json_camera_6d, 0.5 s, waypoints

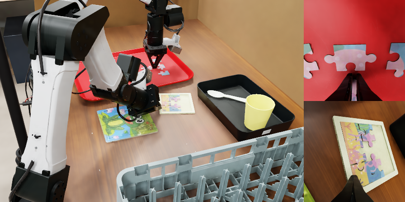R 21 16 933, 59 21 78, 80 -32 -51, 0. L 9 -137 1150, -1 82 57, 26 56 -79, 7. Camera 570, 0 -82 -58
{"right": {"position": [0.021, 0.016, 0.933], "rotation": [-0.139, -0.923, 0.359, 0.797, -0.320, -0.512], "gripper": 0.000}, "left": {"position": [0.009, -0.137, 1.150], "rotation": [0.966, -0.139, 0.216, 0.256, 0.557, -0.790], "gripper": 0.007}}

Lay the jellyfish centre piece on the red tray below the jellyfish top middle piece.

{"right": {"position": [0.020, 0.020, 0.936], "rotation": [-0.133, -0.915, 0.382, 0.802, -0.325, -0.501], "gripper": 0.000}, "left": {"position": [0.013, -0.153, 1.142], "rotation": [0.965, -0.177, 0.192, 0.260, 0.565, -0.783], "gripper": 0.018}}
